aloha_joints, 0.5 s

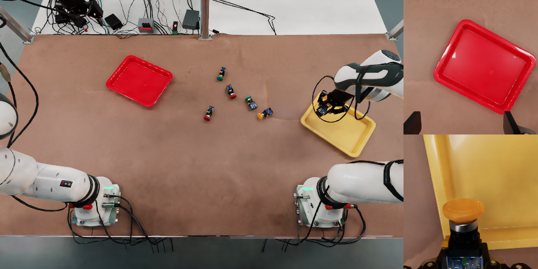R joints -8 -5 -4 -151 12 137 23, 380 -578 123, -12 14 -98, -69 -73 -2, 38. L joints -8 2 2 -95 -1 105 -7, 605 465 431, 11 -4 -99, 1 -100 4, 88. Camera -76 14 1034, 34 1 -94, 1 -100 -1
[-0.137, 0.030, 0.028, -1.667, -0.012, 1.829, -0.119, 1.00, -0.142, -0.093, -0.063, -2.637, 0.213, 2.397, 0.397, 0.43]

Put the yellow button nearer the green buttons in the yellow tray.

[-0.137, 0.030, 0.028, -1.667, -0.012, 1.829, -0.119, 1.00, -0.191, 0.141, -0.110, -2.633, 0.226, 2.609, 0.205, 0.00]
